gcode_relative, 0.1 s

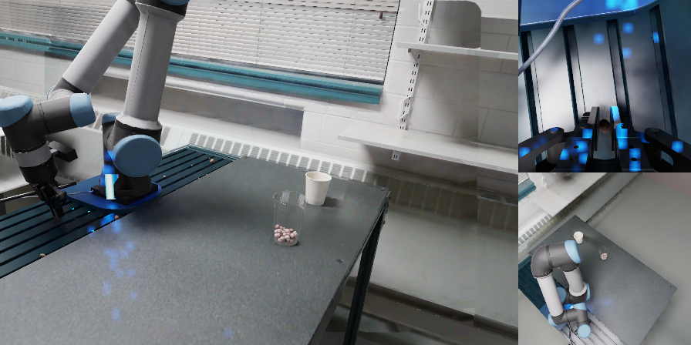R -28 -214 30, 3 26 -96, 99 -13 0, 10. Camera 820 -839 532, -39 85 -35, 89 45 9

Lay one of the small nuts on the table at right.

G91 G1 X6.7 Y1.1 Z9.5 A-0.3 B-0.1 C0.5 S0.0
